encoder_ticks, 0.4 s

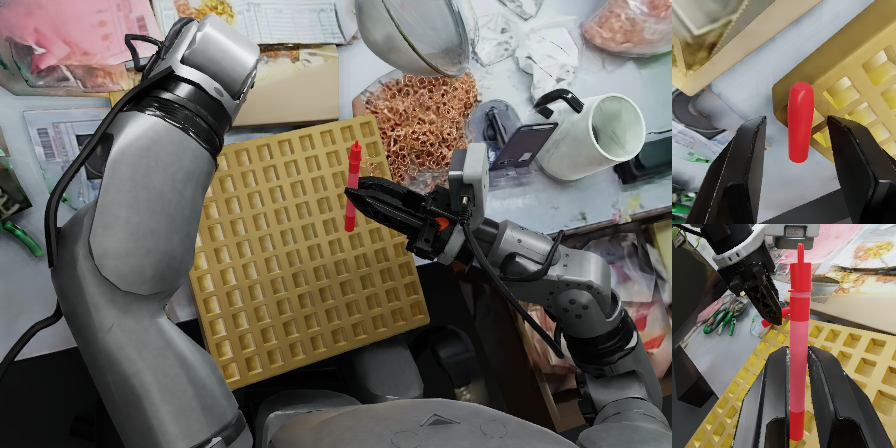R joints -13 -39 18 -33 77 44 -2, 244 -3 288, 45 85 -28, 69 -52 -50, 10. L joints -92 41 -96 36 -95 83 -13, 282 160 210, -15 -1 -99, -46 -88 8, 34. Camera 164 206 856, 8 -31 -95, -4 -95 31
1905,1607,2249,1668,2929,2544,2030,10,1005,2510,956,2460,970,2990,1902,34

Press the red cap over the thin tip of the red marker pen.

1905,1607,2249,1668,2929,2544,2030,0,1003,2504,941,2478,996,2986,1881,34
